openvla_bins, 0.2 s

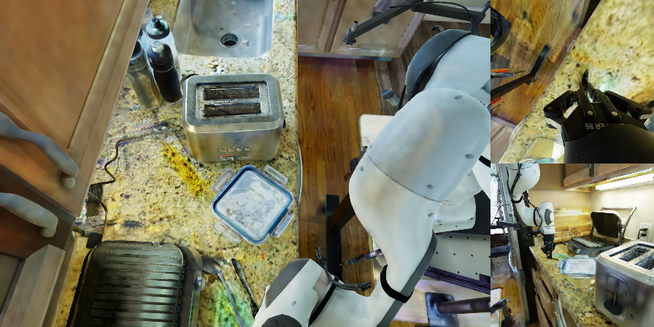R 52 399 734, 1 45 89, -87 45 -22, 19. Camera 850, 0 -45 -89

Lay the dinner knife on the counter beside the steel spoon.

128 127 128 128 128 127 92
